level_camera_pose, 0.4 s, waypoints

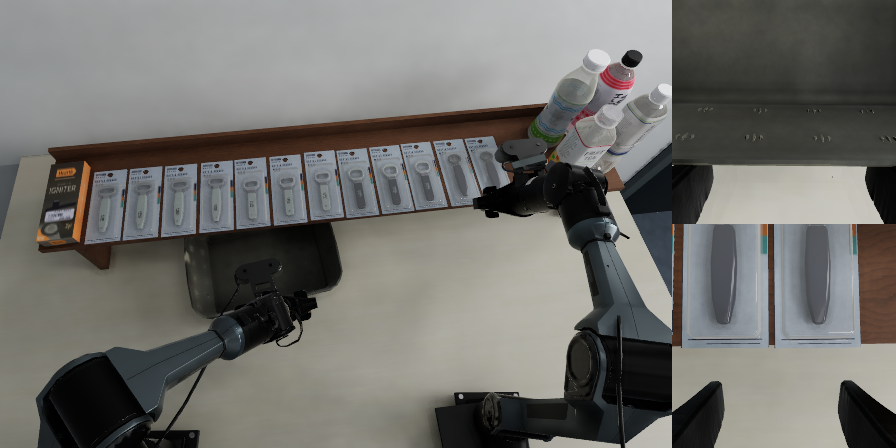R 332 702 409, -5 91 41, 99 -1 12, 66. L -104 839 234, -7 95 32, 97 -1 25, 84. Camera 902, 2 89 45, 100 -2 0
R583676352495591541599499512066 L474710309493595532597499525084

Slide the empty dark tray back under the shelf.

R579675337495591542599499513067 L471709320491592537597500523085
